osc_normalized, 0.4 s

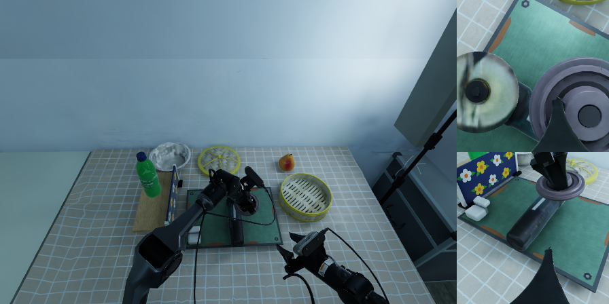R 209 -158 205, 75 51 -43, 56 -83 1, 54. L 381 -54 170, 26 -36 -90, -86 -50 -5, 44. Camera -109 44 925, 70 -4 -71, -4 -100 1

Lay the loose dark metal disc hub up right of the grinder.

[0.000, 0.000, 0.000, 0.000, 0.000, 0.000, -0.11, -0.108, -0.244, -0.161, 0.047, 0.009, -0.238, 1.00]
